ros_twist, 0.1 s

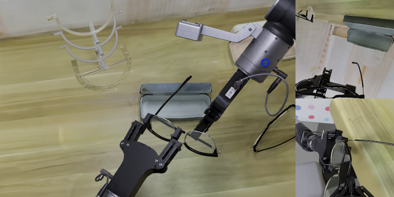R 309 -78 183, -52 65 -56, 43 -37 -82, 0. L 324 -16 198, 75 -66 3, 64 72 -26, 55. Camera 110 41 850, 39 -6 -92, -16 -99 0

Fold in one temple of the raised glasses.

right_twist: {linear: {x: -0.008, y: 0.008, z: 0.007}, angular: {x: 0.00, y: 0.00, z: 0.00}}
right_gripper: {position: 0.000}
left_twist: {linear: {x: -0.003, y: 0.000, z: 0.002}, angular: {x: 0.00, y: 0.00, z: 0.00}}
left_gripper: {position: 0.045}
